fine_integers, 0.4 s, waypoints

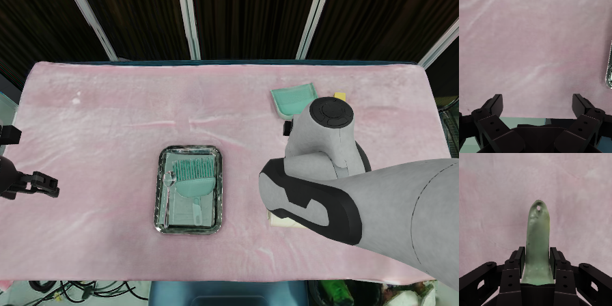R 452 -152 93, -1 2 -100, -7 -100 -2, 30. L 358 418 225, 0 -2 -100, 7 -100 2, 85. Camera 204 -6 833, 39 2 -92, 3 -100 -1
45199,-15157,9252,-31216,1165,186,2985,35830,41807,22484,31202,1150,42,8478

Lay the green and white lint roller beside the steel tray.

42039,-8325,9891,-31372,-1048,-69,0,35843,41777,22534,31197,1150,48,8489
